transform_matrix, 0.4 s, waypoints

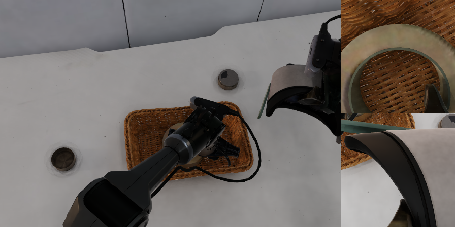R 378 -315 223, 30 37 -88, 86 -51 8, 70. L 349 -91 49, 18 -10 -98, -49 -87 0, 34. Camera 8 62 926, 46 -10 -89, -21 -98 0
right matrix: 0.425 0.855 0.297 0.378 0.777 -0.512 0.365 -0.315 0.464 0.076 -0.882 0.223; gripper: 0.070
left matrix: 0.856 -0.485 0.180 0.349 -0.474 -0.874 -0.104 -0.091 0.208 0.003 -0.978 0.049; gripper: 0.034

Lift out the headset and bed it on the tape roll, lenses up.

right matrix: 0.424 0.856 0.297 0.378 0.777 -0.512 0.365 -0.315 0.464 0.076 -0.882 0.223; gripper: 0.029
left matrix: 0.838 -0.513 0.186 0.342 -0.502 -0.858 -0.105 -0.086 0.214 -0.006 -0.977 0.090
